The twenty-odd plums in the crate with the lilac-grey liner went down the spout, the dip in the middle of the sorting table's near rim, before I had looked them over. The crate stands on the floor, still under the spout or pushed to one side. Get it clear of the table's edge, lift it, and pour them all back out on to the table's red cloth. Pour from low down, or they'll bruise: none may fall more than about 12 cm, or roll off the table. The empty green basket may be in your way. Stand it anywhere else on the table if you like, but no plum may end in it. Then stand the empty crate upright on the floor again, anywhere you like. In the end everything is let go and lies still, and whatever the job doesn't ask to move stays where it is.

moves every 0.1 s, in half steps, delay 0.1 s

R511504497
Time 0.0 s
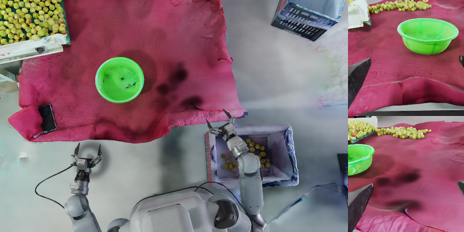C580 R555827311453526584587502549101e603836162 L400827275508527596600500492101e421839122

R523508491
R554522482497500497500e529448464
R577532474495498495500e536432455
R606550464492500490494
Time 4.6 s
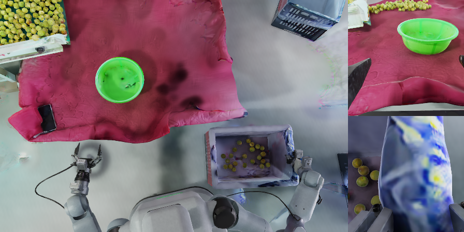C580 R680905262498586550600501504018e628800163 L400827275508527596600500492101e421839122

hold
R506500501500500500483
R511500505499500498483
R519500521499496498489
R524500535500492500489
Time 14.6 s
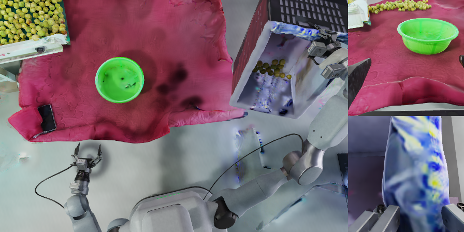C580 R624721375467537587509410542013e621748245 L400827275508527596600500492101e421839122

R356460506498478500490e476466513
R354472509498480500490e476468513
R361480511498482500490
R364488516499482498490
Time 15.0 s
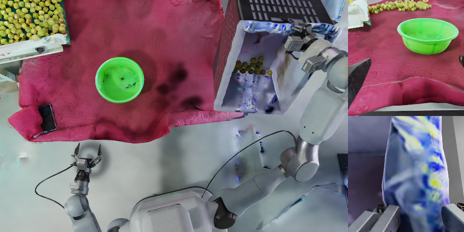C580 R596714377454539580504411545013e616743249 L400827275508527596600500492101e421839122

R361498521498482500490
R360502525498484501490
R363502530496486501490
R365508537496488499490e441472537
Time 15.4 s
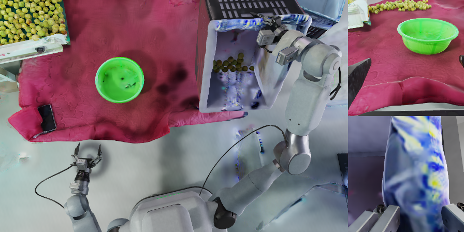C580 R568715381446541573498412548013e608739255 L400827275508527596600500492101e421839122

R373514541498488501490e438474536
R385524550500492502490
R392534554500494498490
R397544559502496499490
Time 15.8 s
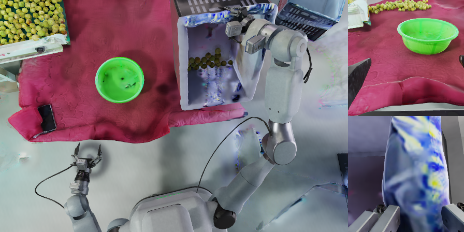C580 R541719390440542568494413548013e596736263 L400827275508527596600500492101e421839122

R396546561504496501490
R404550563508496502490
R414556563510498502490
R434556558512500503490
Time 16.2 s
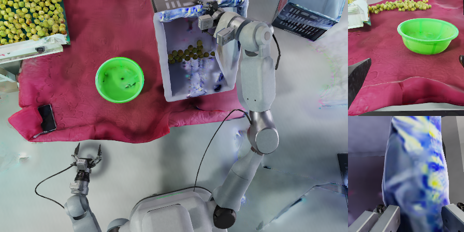C580 R519729402437539567492411545013e584739272 L400827275508527596600500492101e421839122

R446554551510500500490
R457548541510500500490
R462540536512500503490
R470530530512500503490
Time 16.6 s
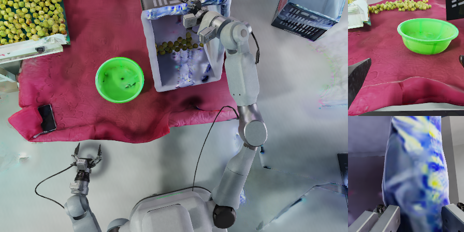C580 R508741412436534569493408539013e577745277 L400827275508527596600500492101e421839122

R473528524510500500490
R479524519508500502490
R483518518508500502490
R488506514506500501490
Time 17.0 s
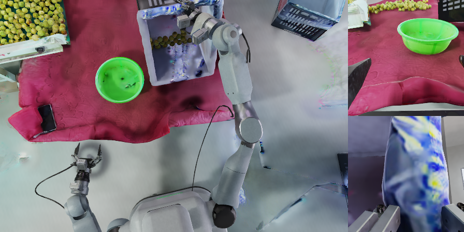C580 R502748417436530571494406534013e576749279 L400827275508527596600500492101e421839122

R493500511506500501490
R501492506
R505488505
R505486503
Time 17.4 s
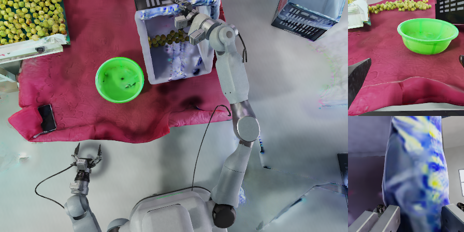C580 R500751418435528571494405532013e574751280 L400827275508527596600500492101e421839122

R506486501
R504486501
R504486501
R505484503
R506486501
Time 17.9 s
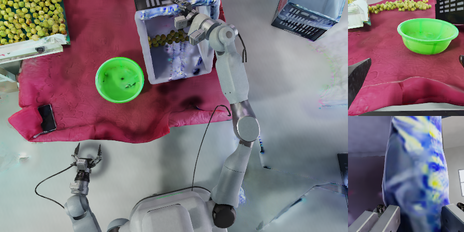C580 R500751418435528571494405532013e574751280 L400827275508527596600500492101e421839122

R504488501
R498494500
hold
hold
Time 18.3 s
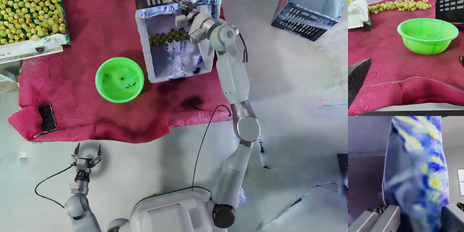C580 R501750418436527572494405531013e575751280 L400827275508527596600500492101e421839122

hold
R502500492502502500490
R504506484504502499490
R505514464506500499490
R506522450508498500490
R504528435512498501490
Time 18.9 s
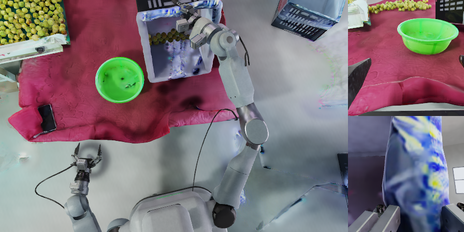C580 R503750414437524574496404527013e584752276 L400827275508527596600500492101e421839122

R498532425515498499490
R494528433512496501490
R494530433512496501490
R499532430514498501490
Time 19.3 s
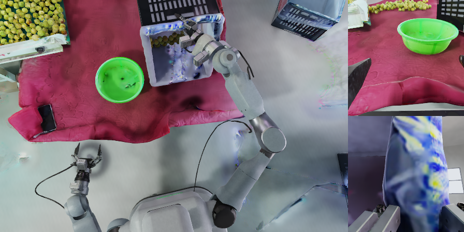C580 R505756402436516576497402518013e601755269 L400827275508527596600500492101e421839122

R504540427514498501490
R499536454508498500490
R500542457506498499490
R508550444511500499490
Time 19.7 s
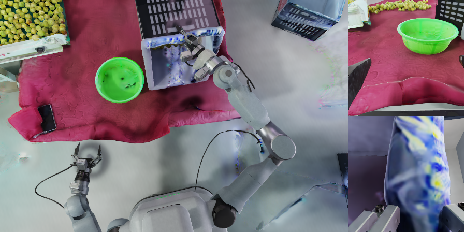C580 R506759390435507576499400509014e611760261 L400827275508527596600500492101e421839122

R512554441510502500490
R511548439511500499490
R510548433513500499490
R511554455
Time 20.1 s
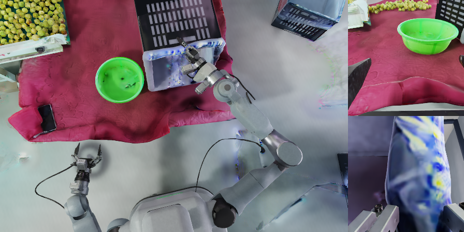C580 R507760378435495575503400496016e619764255 L400827275508527596600500492101e421839122

R513558456503502495490
R518556445505502495490
R520556462501504496490
R518560461501504494490
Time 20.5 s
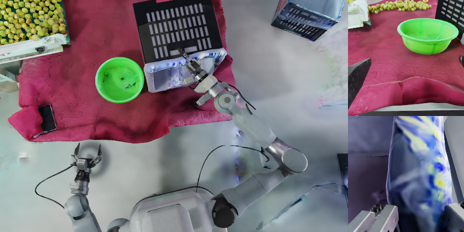C580 R509759366434485574506401486017e624767248 L400827275508527596600500492101e421839122

R519562447505504495490
R519560465499504496490
R517560473498506493490
R519560465501506494490
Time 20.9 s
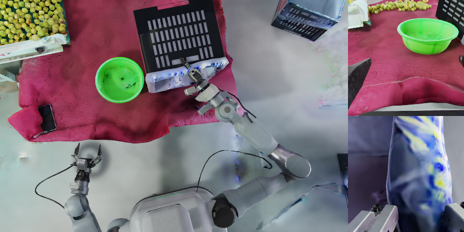C580 R510759356434478572507403477018e628770242 L400827275508527596600500492101e421839122

R522562462501504496490
R518562467499504496490
R517562471499506494490
R519562472499506494490
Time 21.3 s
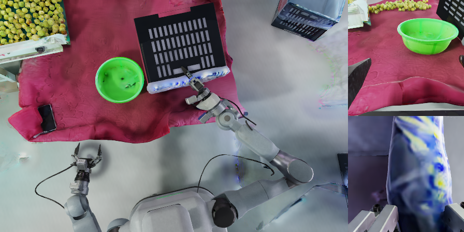C580 R512760346434472570509405470018e631772236 L400827275508527596600500492101e421839122

R519564472499506496490
R521564474499506496490
R519564474499506496490
R519562474499506496490
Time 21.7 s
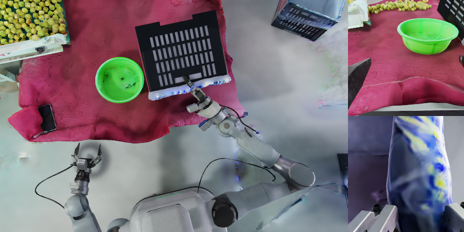C580 R513762337435465567510408463018e633773231 L400827275508527596600500492101e421839122

R518562476499506496490
R518562478499506496490
R518564478499506496490
R518564478499508496490
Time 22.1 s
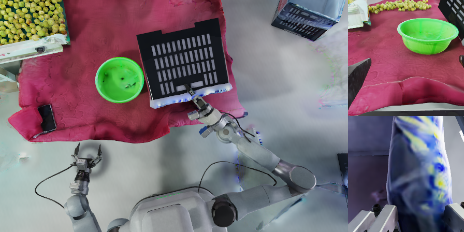C580 R515764329436459565512411456018e635774227 L400827275508527596600500492101e421839122

R517564482499508496490
R516562483497506495490
R515562487498506493490
R515564491499506494490
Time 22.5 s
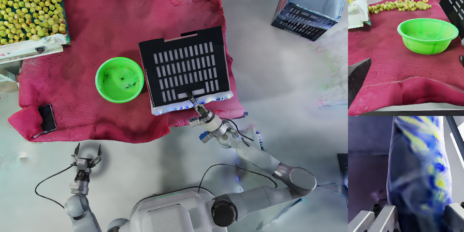C580 R516766322437454562513415449018e635775225 L400827275508527596600500492101e421839122

R513566497499506496490
R512570503499506496490
R510574511501508494490
R510578517499508494481
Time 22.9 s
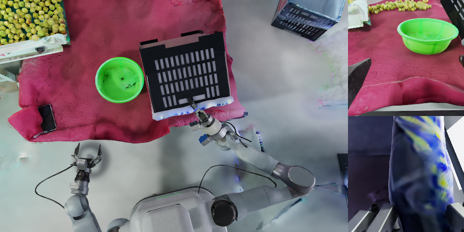C580 R517768316438446557516420442022e635775227 L400827275508527596600500492101e421839122

R513574524494508492479
R515578531492510492478
R516582535492510492477
R516582537490510489476e490494522
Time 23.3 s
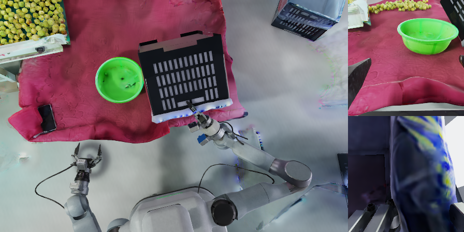C580 R516769314438440551519426436027e633776232 L400827275508527596600500492101e421839122

R517586539488512489474e490494522
R518588544488514491473
R520592546486514490472
R520592546482514489471
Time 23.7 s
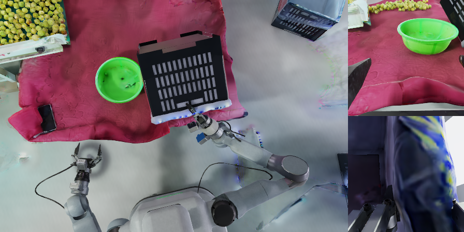C580 R516769312439436546520431431031e631775236 L400827275508527596600500492101e421839122

R519590548478514488470
R521590550478514488469
R521584550478514488469
R521578550477514486490
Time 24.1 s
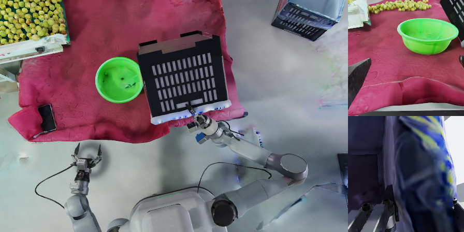C580 R516770312439435545521432430033e630775238 L400827275508527596600500492101e421839122

R500500500500500500490
R500500500
R493504494500500498472
R492504492499500496472
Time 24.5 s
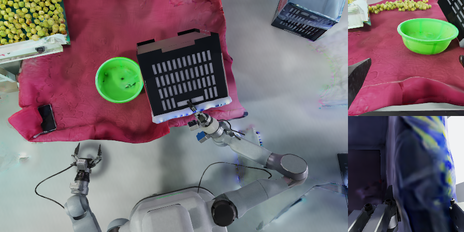C580 R517771314440436548520430431029e631775237 L400827275508527596600500492101e421839122

R492504492501500496472
R494506492
R494506492
R494506492
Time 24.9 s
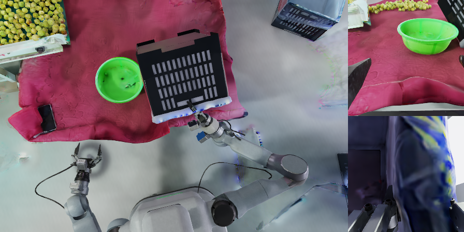C580 R517770314440436548519430431029e631775237 L400827275508527596600500492101e421839122

R493506494
R495504497
R496502499
hold
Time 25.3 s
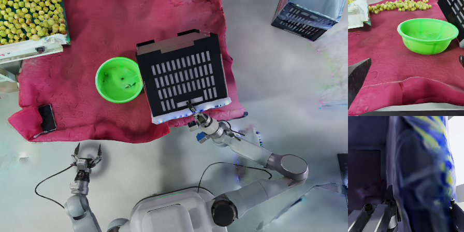C580 R517771314439436548518430431029e631775237 L400827275508527596600500492101e421839122

hold
R500506492
R501512486
R507526471
R512536460
R513546456
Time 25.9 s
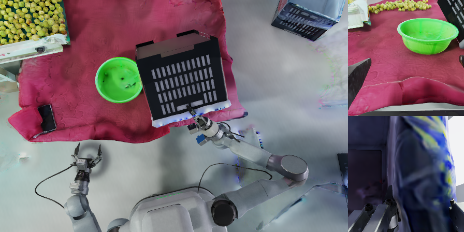C580 R517773309439436546519432429028e631776236 L400827275508527596600500492101e421839122

R513550456496500501474
R512552458496500499476
R512552460494500499477
R513550464494502499479
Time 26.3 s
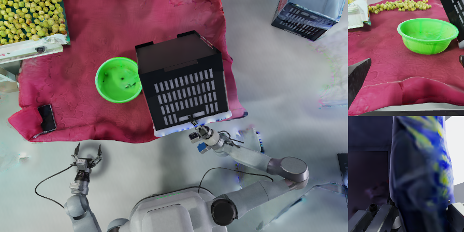C580 R519780299439434545520433429022e632777234 L400827275508527596600500492101e421839122

R512546468497502497480
R511538480497502497482
R510532486496502499483e496496507
R507530487496502499484e495496511
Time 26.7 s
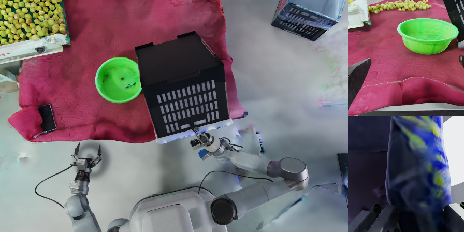C580 R521786291439434545520433429017e632778233 L400827275508527596600500492101e421839122

R506526491497502497485
R505524495
R505526495
R505528497
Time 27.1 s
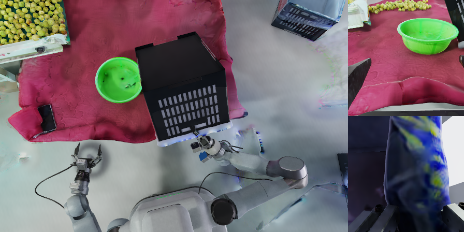C580 R522788289440434545520433428015e632778235 L400827275508527596600500492101e421839122

R505528497
R507528498
R506530499
R505524505
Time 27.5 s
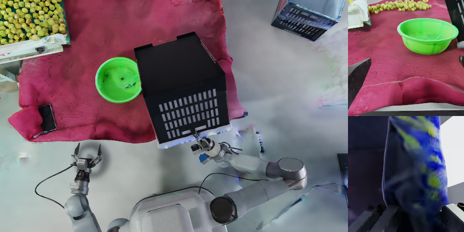C580 R522791286439434544520433428013e632781233 L400827275508527596600500492101e421839122

R502522507
R502524509
R502526509494502499490
R500500500500500500490
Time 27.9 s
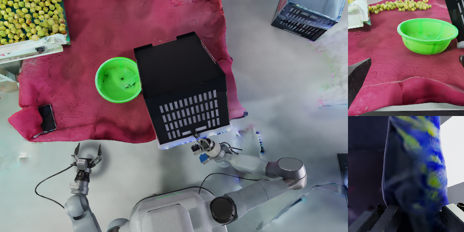C580 R522792286439434544521434428013e632781234 L400827275508527596600500492101e421839122

R500500500
R500504500
R500504500
R502504500
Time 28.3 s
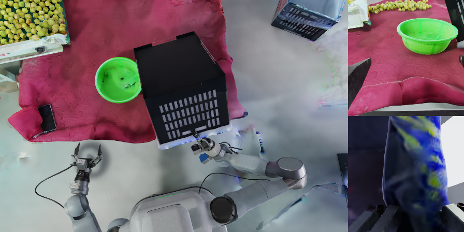C580 R522792286439434543520434428013e632781234 L400827275508527596600500492101e421839122

R502504500
R500504500
R500504500
R500504500
R500504500
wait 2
R500502502
R499500506
R498498510
R499496514
R497496520
R496496524500504500490
R496496526
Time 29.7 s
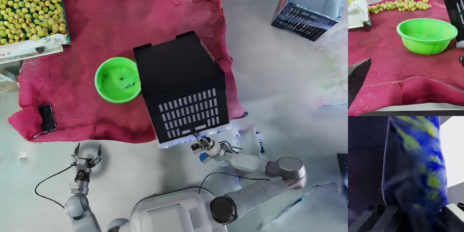C580 R522792287439434544521433428013e632781234 L400827275508527596600500492101e421839122

R497498528
R501498523
R501498523
R500500527502506500490
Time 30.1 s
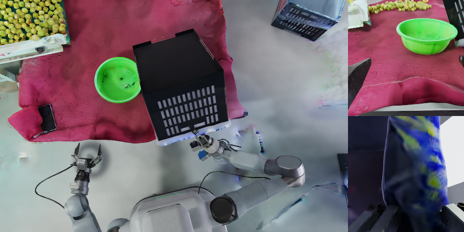C580 R521791290439434544521433428013e631782236 L400827275508527596600500492101e421839122

R501500521
R501500521
R500500525
R501500521
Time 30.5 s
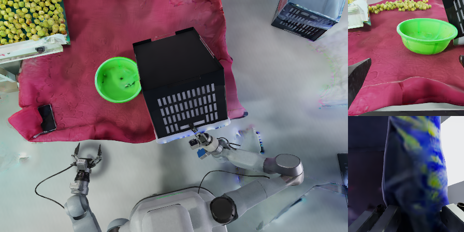C580 R520791293440433544520434428013e630783238 L400827275508527596600500492101e421839122

R501500523e495492513
R500500527500506498490e492494517
R499500520
R501500521
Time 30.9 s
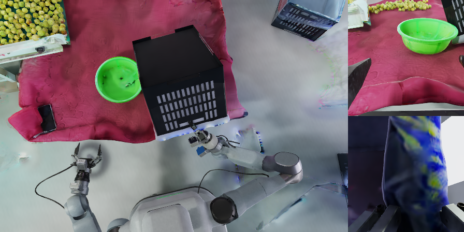C580 R520791296441433545520434428013e629782240 L400827275508527596600500492101e421839122

R502500527
R501500523e492494515
R501500523e492494515
R501502521500506500490
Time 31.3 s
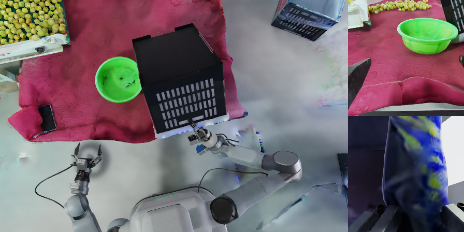C580 R519791298441433545519434427013e629783241 L400827275508527596600500492101e421839122

R503502523
R502504525e493494513
R501504529e491492518
R503506530499506496490
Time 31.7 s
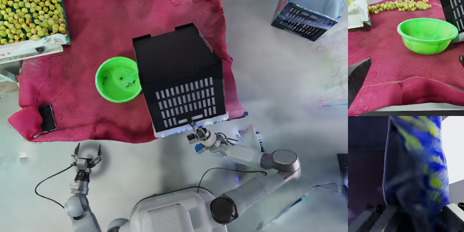C580 R518790299442432545520435427014e628783242 L400827275508527596600500492101e421839122

R506510526499506496490
R507512522499506498490
R509512523497506497490
R509512523497508497490
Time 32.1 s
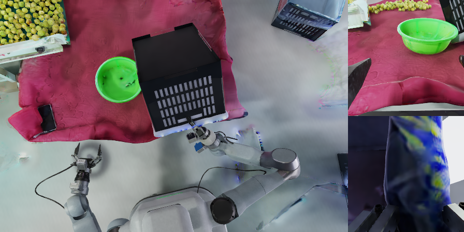C580 R518789300441432544520435426015e627782244 L400827275508527596600500492101e421839122

R509512523497508497490
R511510523497508497490e500494502
R509512523497506497490e499492504
R509512523497506497490
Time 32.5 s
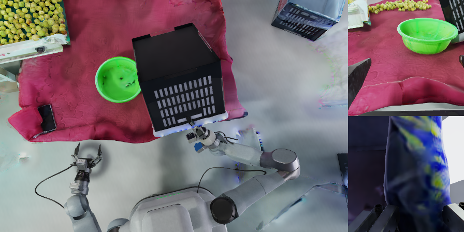C580 R518789300441432544520435426015e627783243 L400827275508527596600500492101e421839122

R509512523497506497490
R509512523497508497490
R509512523497508497490
R509512521497506497490e500494502
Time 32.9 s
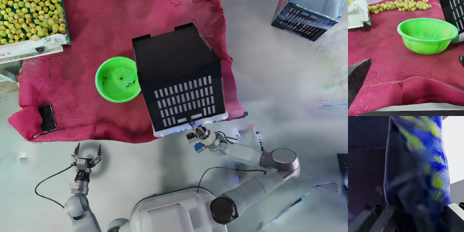C580 R517789300442432544520435426015e627783244 L400827275508527596600500492101e421839122

R509512521497506497490e499492504
R509512523497506495490
R507512522497506497490
R509512523497508497490
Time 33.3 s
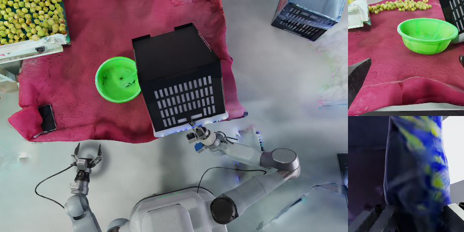C580 R518790300441432544520435426015e627782244 L400827275508527596600500492101e421839122

R509510523497508497490
R509510523497506497490
R509512521497506497490
R509512521497506497490
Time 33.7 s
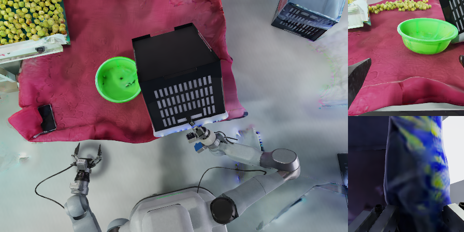C580 R517789300441432544520435427015e627783243 L400827275508527596600500492101e421839122

R507506529495508497490
R506500534493508496490
R502486550489506495490
R499476562485506494490
R495464579479508493490e510460486
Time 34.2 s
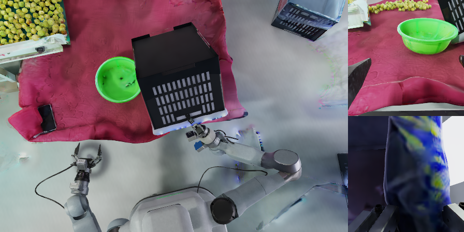C580 R516786304440435547519432430015e628781242 L400827275508527596600500492101e421839122

R492456591473508491490e511458482
R489450602469506490490
R488450608469506492490
R490458599475506494490
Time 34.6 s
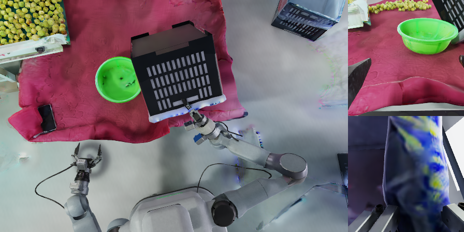C580 R511776320437448558515419443014e630774239 L400827275508527596600500492101e421839122

R494468583479506493490
R495472579481506493490
R500480558488506497490
R500486558490504498490
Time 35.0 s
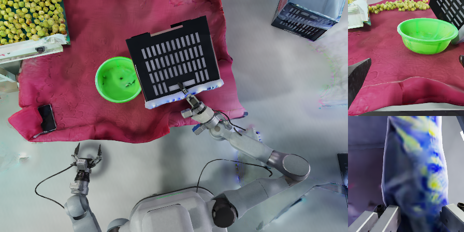C580 R508770334436460566511411456013e629770240 L400827275508527596600500492101e421839122

R495486571484504496490
R494482583483504494490
R500488560489504495490
R500490560489506495490
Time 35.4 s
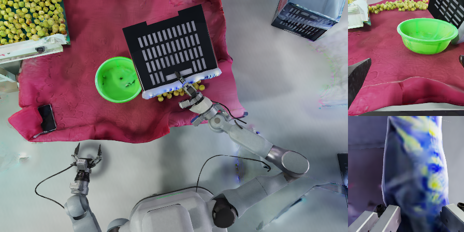C580 R505766345435468569508407465013e626767244 L400827275508527596600500492101e421839122

R494492573484506496490
R494490583483504496490
R502492560488504497490
R501494562488504497490
